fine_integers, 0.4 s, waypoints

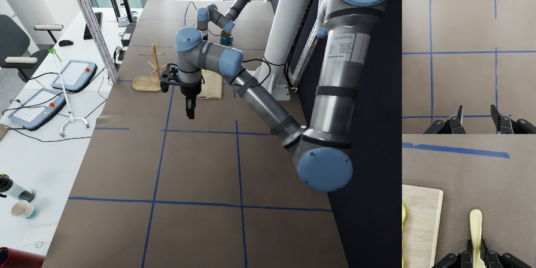R 420 -276 15, 0 0 -100, 10 -100 0, 22. L 436 547 344, 0 0 -100, -2 -100 0, 55. Camera 379 1117 999, 2 -58 -82, -100 -4 0
41952,-27580,1546,31370,1502,-54,2198,43566,54742,34447,-31373,270,-2,5550

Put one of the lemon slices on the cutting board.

41958,-27668,6074,31371,1545,-47,7171,43589,54729,34449,-31370,271,4,5583
